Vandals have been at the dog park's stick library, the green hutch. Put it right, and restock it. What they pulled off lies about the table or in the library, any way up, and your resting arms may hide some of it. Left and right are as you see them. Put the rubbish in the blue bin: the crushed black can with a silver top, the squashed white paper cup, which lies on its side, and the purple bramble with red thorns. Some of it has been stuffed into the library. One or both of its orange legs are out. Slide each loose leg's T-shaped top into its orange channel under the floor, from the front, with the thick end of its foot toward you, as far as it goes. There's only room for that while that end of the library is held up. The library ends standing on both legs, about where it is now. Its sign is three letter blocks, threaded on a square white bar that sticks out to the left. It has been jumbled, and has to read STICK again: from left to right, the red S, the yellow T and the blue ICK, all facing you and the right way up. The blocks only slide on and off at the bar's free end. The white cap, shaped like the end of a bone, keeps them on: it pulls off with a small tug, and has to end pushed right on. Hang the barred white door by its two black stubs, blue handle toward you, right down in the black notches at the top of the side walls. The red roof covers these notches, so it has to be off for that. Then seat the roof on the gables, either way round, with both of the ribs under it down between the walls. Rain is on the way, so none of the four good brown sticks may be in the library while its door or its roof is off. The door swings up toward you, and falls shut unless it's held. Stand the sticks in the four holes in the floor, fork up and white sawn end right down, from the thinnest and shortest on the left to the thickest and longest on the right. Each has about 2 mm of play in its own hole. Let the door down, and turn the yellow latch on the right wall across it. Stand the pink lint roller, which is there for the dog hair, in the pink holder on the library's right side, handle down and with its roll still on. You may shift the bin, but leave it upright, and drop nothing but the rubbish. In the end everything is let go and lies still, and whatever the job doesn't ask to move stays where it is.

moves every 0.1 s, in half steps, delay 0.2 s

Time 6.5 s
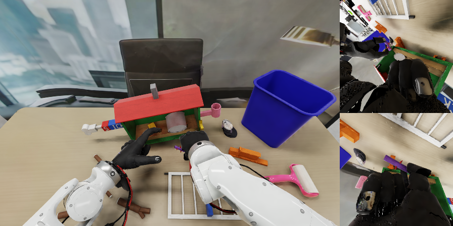C547 R520626323476596511477506403010e589583231 L490620316598518503494512599094e413594208

R584412500510516499493
R584414500510516499493
R584414500510514499493
R552448501506508499493
R518482502
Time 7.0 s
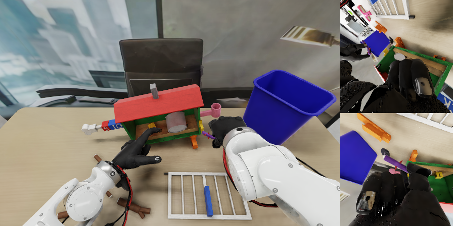C547 R541605322479596521464513408010e601574226 L490620316598518503494512599094e413594208

hold
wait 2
R507488513506504501493e498504500
R530464547516512502493e487512505
R561434590528522501493e473526511
R599412616536534502493e460534516
